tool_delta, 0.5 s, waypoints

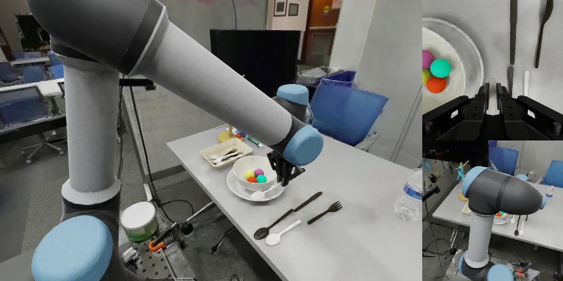R 207 456 530, 3 100 2, 53 0 -85, 10. Camera 575, -3 49 87, 100 5 0

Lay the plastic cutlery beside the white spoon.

R486621556500500500490
